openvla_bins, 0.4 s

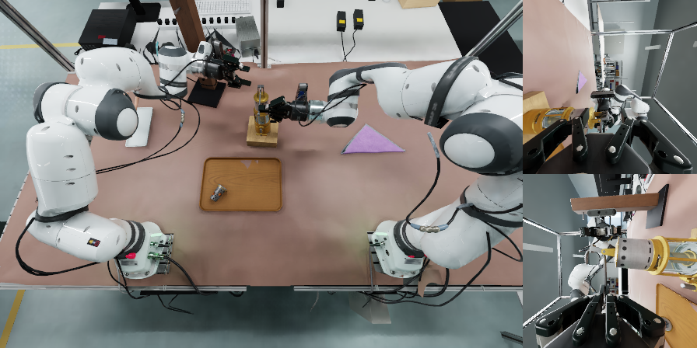R 1 -249 796, -100 -5 1, -1 36 93, 5. L -51 -389 826, 96 27 -12, -2 -35 -94, 68. Camera 935, -1 -35 -94

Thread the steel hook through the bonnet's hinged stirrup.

127 135 126 128 128 128 0 128 128 128 128 128 128 197
